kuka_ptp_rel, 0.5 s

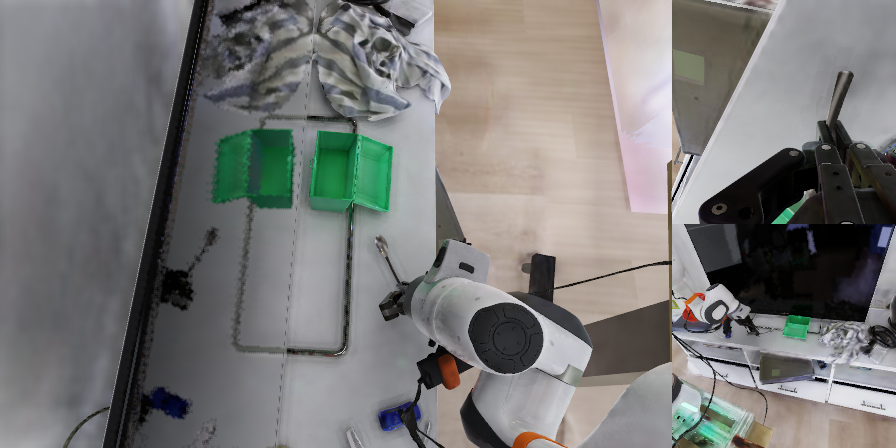R joints 48 48 -27 -135 41 183 41, 500 17 46, 23 -30 -92, 78 62 -1, 6. Camera 576 217 828, 8 -34 -94, -97 -23 1

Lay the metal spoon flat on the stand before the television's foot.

PTP_REL {A1 -1.83, A2 2.20, A3 1.91, A4 1.64, A5 0.04, A6 1.26, A7 0.19}
GRIP(0.5)
